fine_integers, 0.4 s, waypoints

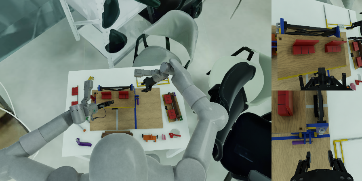R 540 -119 124, 2 51 -86, 100 -5 0, 40. L 426 99 193, 46 -45 -76, -6 -87 49, 0. Camera 18 -35 1278, 40 -2 -92, -7 -100 -1
54047,-11865,12405,-19653,-18753,-5366,4025,42571,9878,19292,25527,881,6470,0

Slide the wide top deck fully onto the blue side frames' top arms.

54063,-11852,12459,-19653,-18759,-5370,4124,37960,7489,17692,23883,1306,6254,0
